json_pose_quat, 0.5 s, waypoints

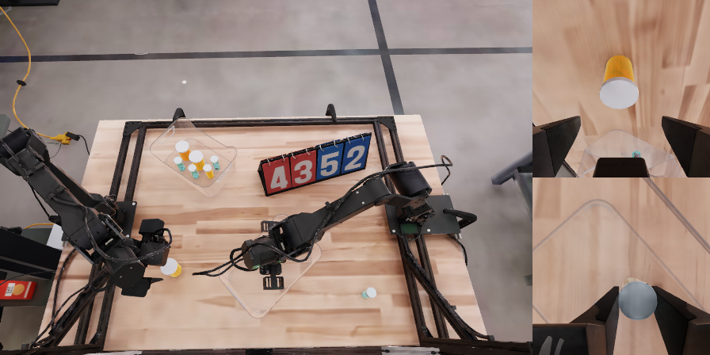R -138 -9 65, -1 35 -94, 100 3 0, 25. L -149 257 111, -3 -37 -93, 99 -11 1, 80. Camera -311 -26 931, 45 0 -90, -2 -100 -1
{"right": {"position": [-0.138, -0.009, 0.065], "rotation": [0.128, -0.685, -0.706, -0.124], "gripper": 0.025}, "left": {"position": [-0.149, 0.257, 0.111], "rotation": [0.129, 0.733, 0.653, -0.138], "gripper": 0.080}}

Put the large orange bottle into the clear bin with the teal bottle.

{"right": {"position": [-0.136, -0.009, 0.059], "rotation": [0.126, -0.685, -0.707, -0.123], "gripper": 0.039}, "left": {"rotation": [0.129, 0.734, 0.652, -0.137]}}
